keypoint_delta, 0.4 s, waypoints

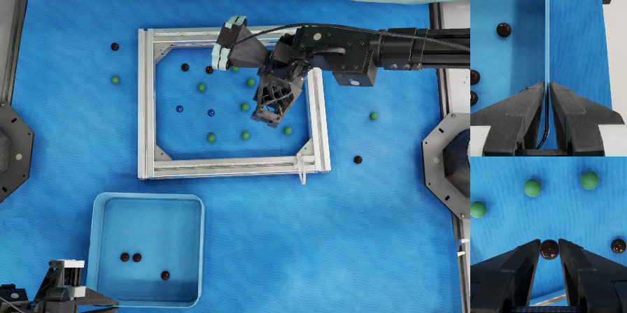R 83 722 275, -15 99 5, 33 0 94, 14. L -184 730 -96, 73 68 -1, -2 0 -100, 3. Camera 791, 3 98 21, 100 -3 0

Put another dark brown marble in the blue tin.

R496488497498498515489498488 L500500500500500504500500495
